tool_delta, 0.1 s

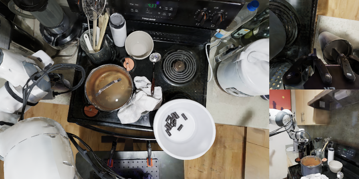R -374 742 125, 0 100 0, -100 0 -1, 45. Camera 861, 1 99 11, 100 -1 0

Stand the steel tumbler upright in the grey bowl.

R504497507499500498499
